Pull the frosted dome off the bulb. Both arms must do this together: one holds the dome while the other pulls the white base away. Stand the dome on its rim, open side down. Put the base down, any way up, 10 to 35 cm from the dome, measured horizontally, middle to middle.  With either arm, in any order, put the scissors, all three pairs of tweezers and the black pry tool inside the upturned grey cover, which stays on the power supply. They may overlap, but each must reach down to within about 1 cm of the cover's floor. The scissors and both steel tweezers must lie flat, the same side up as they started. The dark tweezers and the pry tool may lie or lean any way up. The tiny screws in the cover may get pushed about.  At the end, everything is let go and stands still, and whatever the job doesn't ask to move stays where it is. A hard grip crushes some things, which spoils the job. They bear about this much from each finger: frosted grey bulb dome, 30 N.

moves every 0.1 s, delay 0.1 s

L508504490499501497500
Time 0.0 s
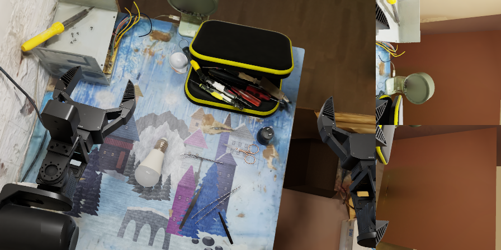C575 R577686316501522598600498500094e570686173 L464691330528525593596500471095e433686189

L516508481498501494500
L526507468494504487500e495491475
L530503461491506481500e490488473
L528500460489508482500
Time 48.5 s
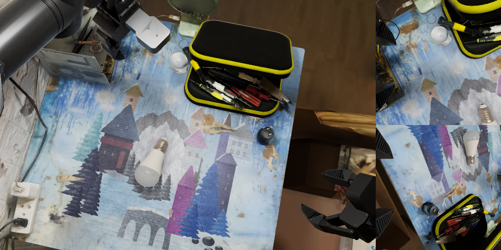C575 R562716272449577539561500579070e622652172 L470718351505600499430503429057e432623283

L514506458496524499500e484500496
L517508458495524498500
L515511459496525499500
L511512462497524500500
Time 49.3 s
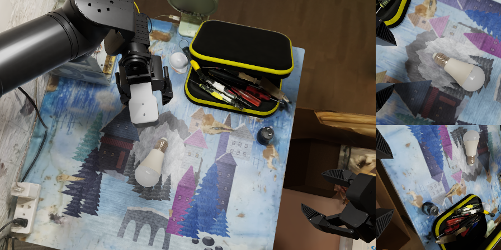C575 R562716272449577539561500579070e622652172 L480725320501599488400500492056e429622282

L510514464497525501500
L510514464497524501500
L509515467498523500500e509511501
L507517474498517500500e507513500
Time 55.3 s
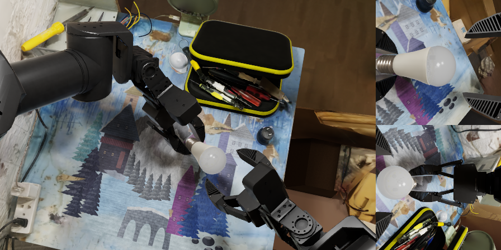C575 R516713286447562558574500567078e594681184 L504729298541579454426499433031e431630281

R489515510500500500492
R492509508500500500495
R496505504500500500486
R498501501500500500486
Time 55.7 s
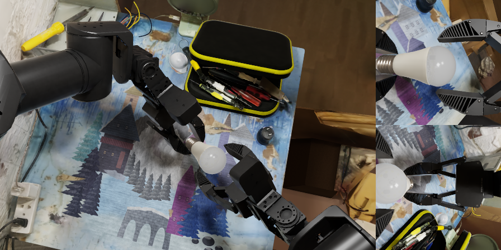C575 R512718290447562558574500567069e591683187 L504729298541579454426499433031e431630281

R500500500500500500486
R500500500500500500486
R500500500500499500486
R500499500500499500486
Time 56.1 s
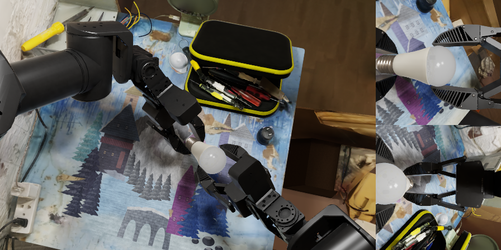C575 R512718290447562558574500567057e590683188 L504729298541579454426499433031e431630281

R499499500500500500493
R499500499500500500493
R499500499500500500493 L498503502
L496505504
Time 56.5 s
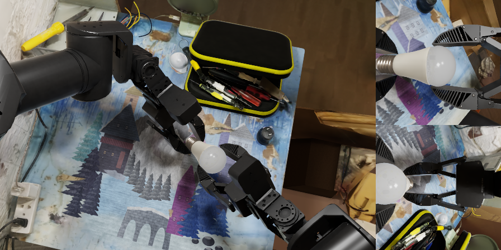C575 R512718290447562558574500567057e590683188 L504729299541579454426500433031e431630281

L494508506
L492510507
L490511509
L493509506
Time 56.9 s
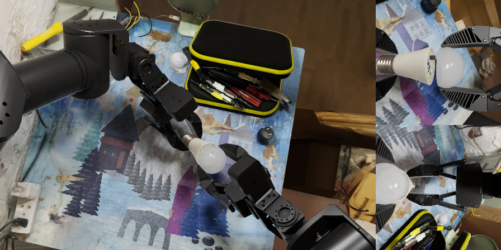C575 R512718290447562558574500567057e590683188 L502731301541579454426500433031e432633281

L497505502
L500503500
hold
hold
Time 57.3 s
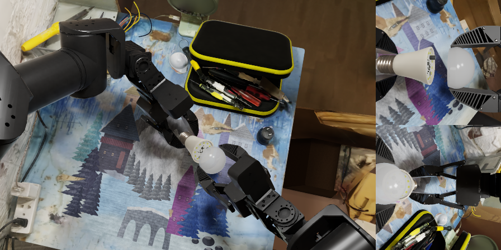C575 R511718290447562558574500567057e591683188 L501732303541579454426500433031e432635281

L500501498
hold
R508502496499498498490 L495508502504499505490
R515503492499495496490 L490515505508498511490
R518507493498491492490 L480518508512499515490
R515509495497487488490 L474520509516499517490
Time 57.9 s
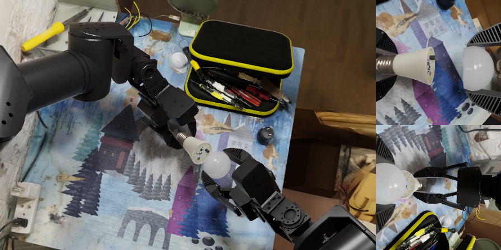C575 R514719287447564555572499570057e594681188 L499736303536584460427498431031e432632281

R511511497497484485490 L471518506516501515490
R510513498497482484490 L470514504515503512490
R511515497497482484490 L479512503510502508490
R512516497497482483490 L487509501504501504490e495502499
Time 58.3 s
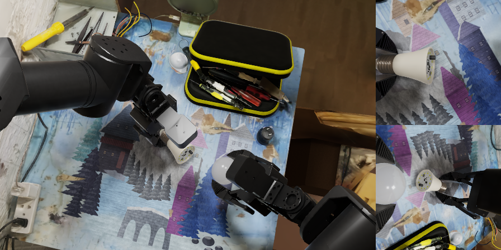C575 R519724284450578538551491586057e604674204 L488745307516597482427500432031e431623283

R512517495496482482490 L494505502502501501520e496505498
R512517496496482483490 L498503500500500500520
R512518496496483483490 L497502500500499500517
R513519496496483482490 L497501500500499500507
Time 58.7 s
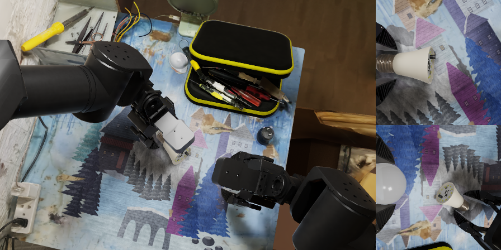C575 R523731281463590520524488596057e607665222 L486747307514598484426500433045e431623282

R511518495496482482490 L498501501
R511517496496482482490 L497500501
R510516497496483483490 L498500500
R510516498496484483490
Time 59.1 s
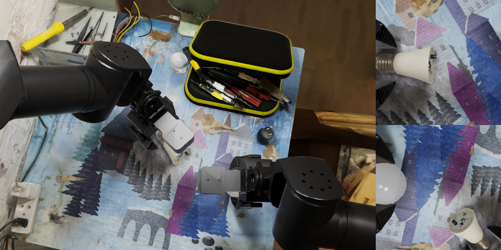C575 R527739278482598506497493600057e603657238 L486747307514598484426500433049e431623282

R509518499497487486490
R507520500498490490490
R506517500499495494490
R503512501500498497490
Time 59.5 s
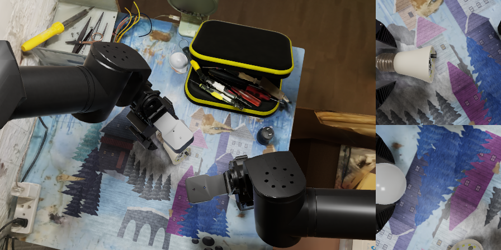C575 R529746277498600500480500598057e596652248 L486747307514598484426500432049e430623282

R502506502500499499519
R501503501500500500519
R501501501500500500516
R501501501500500500507
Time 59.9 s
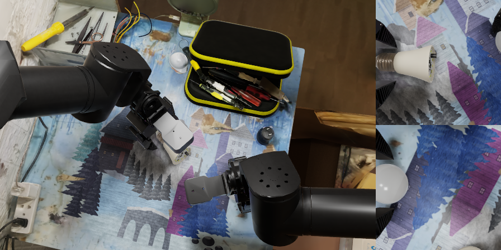C575 R529748277500600500478500598070e595653249 L486747307514598484426500432049e430623282

R501500502
hold
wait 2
R502489500 L500490501
R503478500 L501479501
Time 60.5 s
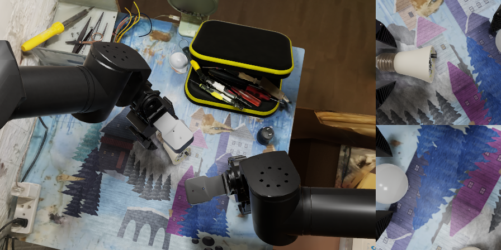C575 R530748277500600500478500598074e595652249 L486746307514598484426500432049e430622282

R504471500 L504471504500500500508
R506469499 L506469504500501500508
R509469498501500500506 L508468506501501500509
R511470498501500500506 L509469506501500500506
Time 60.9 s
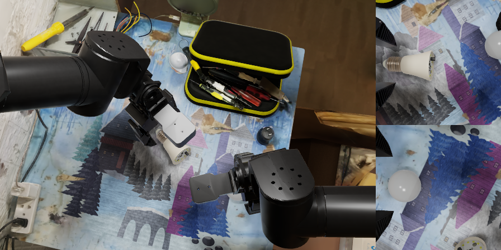C575 R532737277500600500478500598075e599647250 L487736308513598484426499432055e428616282

R506482499500500500505 L506481504e495493498
R501493500 L503493502e495501499
hold
L501501497
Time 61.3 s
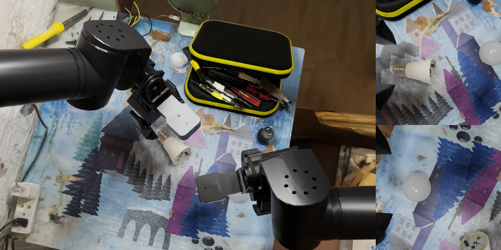C575 R535731277500600500479500598080e602643250 L489729310514598485427500432060e427612282

L501501498
hold
hold
hold
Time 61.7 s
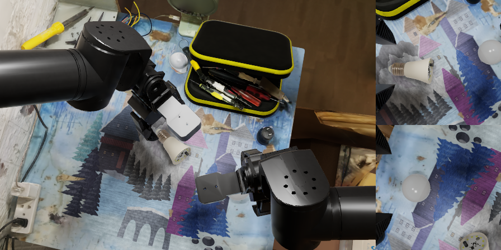C575 R535731276500600500479500598080e602643250 L489729309514598485426500432060e426613282

hold
hold
hold
hold
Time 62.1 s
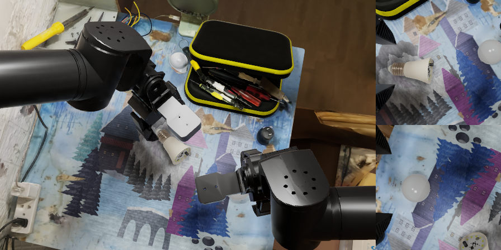C575 R535731276500600500479500598080e602643250 L489729309514598485426500432060e426613282

hold
hold
hold
hold
